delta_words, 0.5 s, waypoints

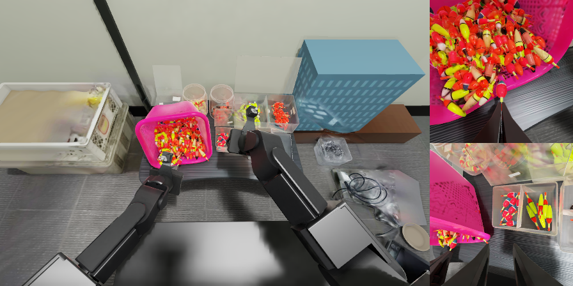R 58 538 310, -37 80 48, 91 41 3, 28. L -132 617 252, 21 62 76, 96 2 -28, 0. Base. Camera 656, 0 87 50, 100 0 0

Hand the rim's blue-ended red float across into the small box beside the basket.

R left 34 up 38 near 43 tipnear 8 ccw 10 tipleft 19 open 1 L right 56 up 52 near 13 tipaway 14 ccw 19 tipright 4 close 1 B500500500
